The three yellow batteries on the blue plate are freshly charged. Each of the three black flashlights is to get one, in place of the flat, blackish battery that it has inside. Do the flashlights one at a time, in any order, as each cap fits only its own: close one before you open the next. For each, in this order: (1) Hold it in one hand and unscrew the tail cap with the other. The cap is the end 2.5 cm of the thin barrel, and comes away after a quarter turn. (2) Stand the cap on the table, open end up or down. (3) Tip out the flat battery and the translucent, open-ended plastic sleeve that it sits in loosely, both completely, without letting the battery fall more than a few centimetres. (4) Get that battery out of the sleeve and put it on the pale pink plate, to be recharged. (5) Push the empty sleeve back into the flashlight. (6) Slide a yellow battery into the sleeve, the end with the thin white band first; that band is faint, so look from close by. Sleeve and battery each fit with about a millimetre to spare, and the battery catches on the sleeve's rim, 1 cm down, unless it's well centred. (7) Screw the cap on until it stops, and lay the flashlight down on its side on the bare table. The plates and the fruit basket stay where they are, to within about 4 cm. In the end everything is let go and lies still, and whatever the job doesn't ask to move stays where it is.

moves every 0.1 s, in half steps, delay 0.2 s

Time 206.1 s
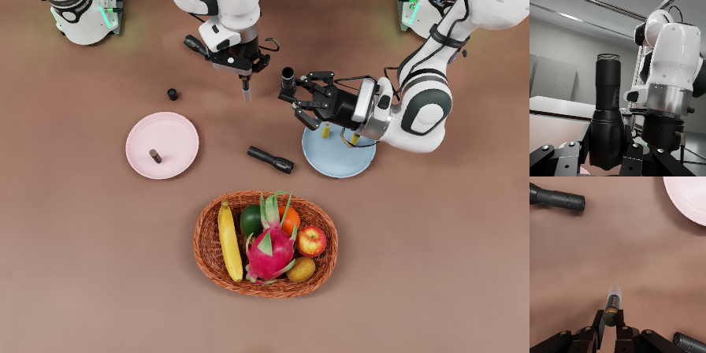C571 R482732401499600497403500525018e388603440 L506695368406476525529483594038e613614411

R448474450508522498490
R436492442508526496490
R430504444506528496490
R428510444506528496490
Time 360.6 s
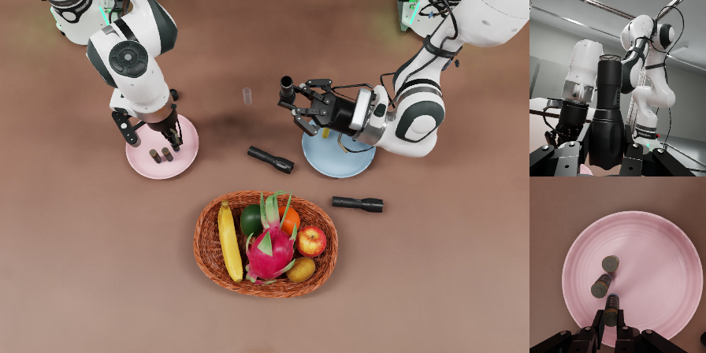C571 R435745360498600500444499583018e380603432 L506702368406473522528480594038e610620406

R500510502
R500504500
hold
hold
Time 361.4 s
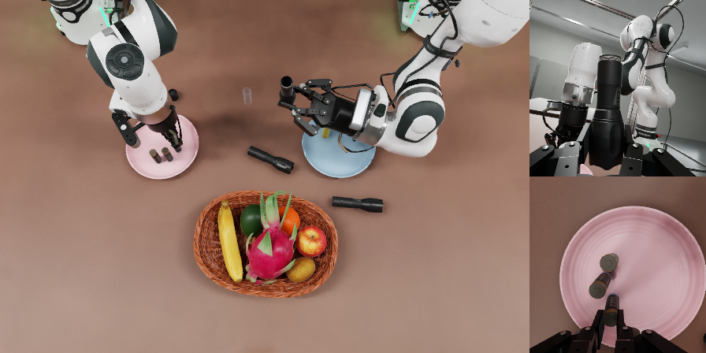C571 R435747361500600501445500583018e381604432 L506702368406473522528480594038e610620406

R500500498500500500540
R500500500500500500529
R500500500500500500515
hold
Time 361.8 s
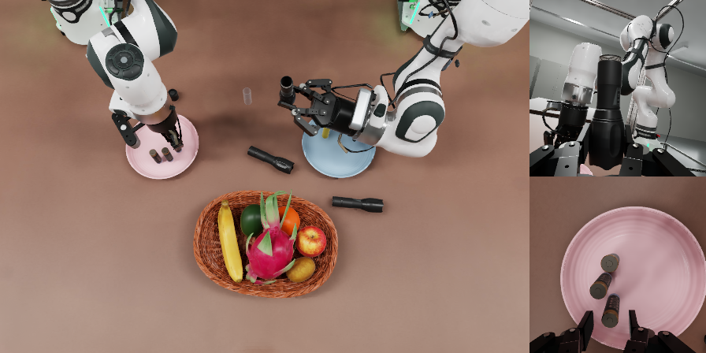C571 R435747361500600500445500583049e381604432 L506702368406473522528480594038e610620406

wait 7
R500470502
R500440502
R522436520500484500500
R542438538500470502500
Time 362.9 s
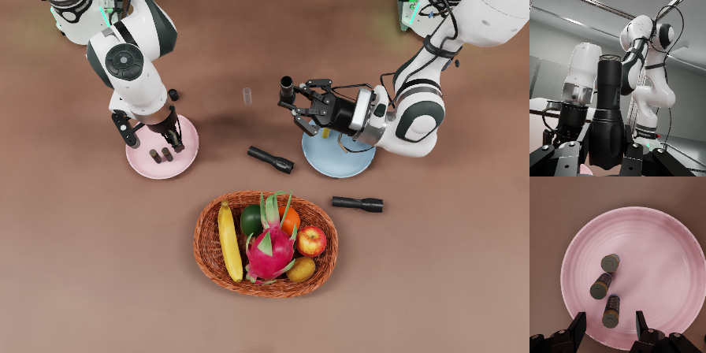C571 R435746360501600500445500583058e381603432 L506702368406473522528480594038e610620406

R560450556500458502500
R568462566500452502500
R568470566500448502500
R564472564500446504500
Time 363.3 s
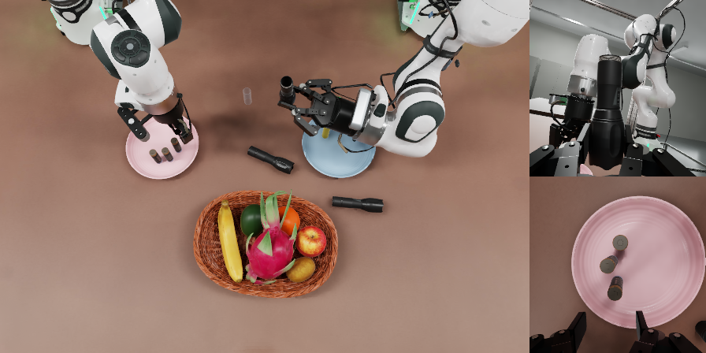C571 R442741365502600500433501574058e380602435 L506702368406473522528480594038e610620406

R562472560500446504500
R562470556498446504500
R562470554498446504500
R562470554498446506500
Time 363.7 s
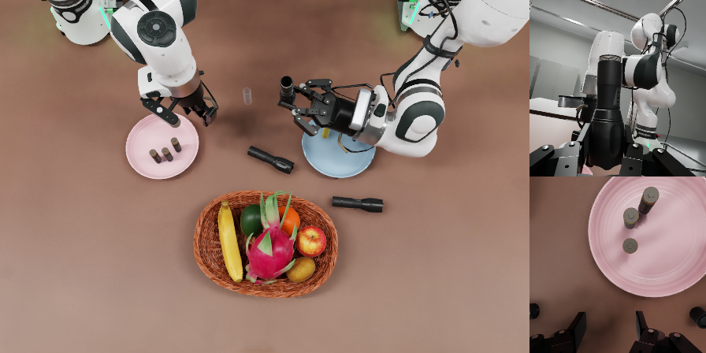C571 R453739375502600501416501554058e382602438 L506702368406473522528480594038e610620406

R562472552496446506500
R564474550496446506500
R564478548496446506500
R564480546496446506500
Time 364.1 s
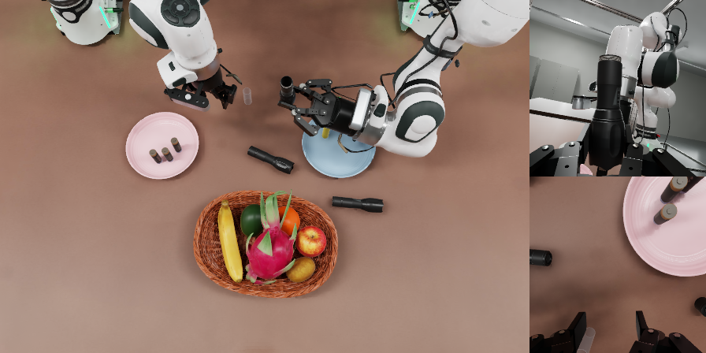C571 R464736384503600502404502529058e384602440 L506702368406473522528480594038e610620406

R562488542494448506500
R558494534494454508500
R550500526496460508500
R538510516496470508500
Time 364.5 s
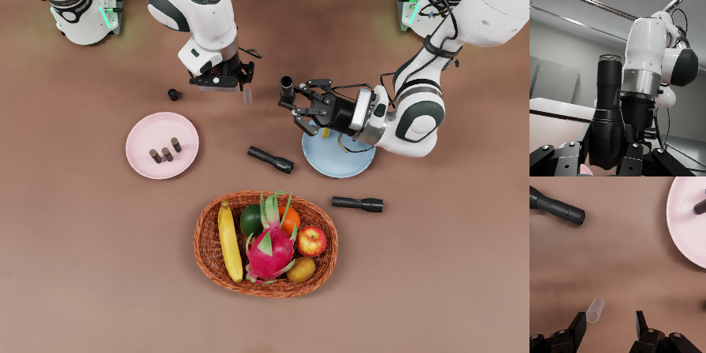C571 R474734393503600502400503503058e386602441 L506702368406473522528480594038e610620406

R526518504496478506500
R518524498496484506500
R514522496494486506500
R514518494494488504500
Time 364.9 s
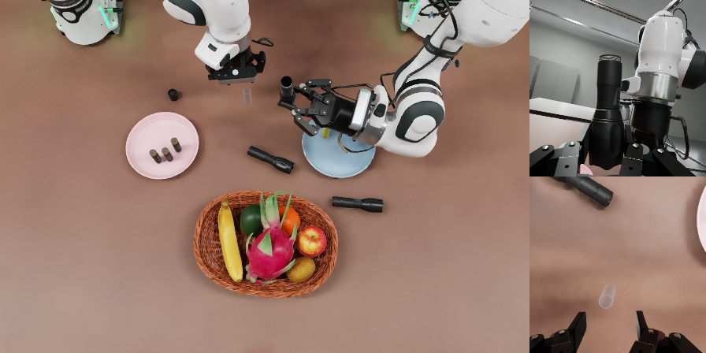C571 R479735398502600503401503489058e389603440 L506702368406473522528480594038e610620406

R518516494494490504500
R518514496494490504500
R518514494494490504500
R516510494494492502500
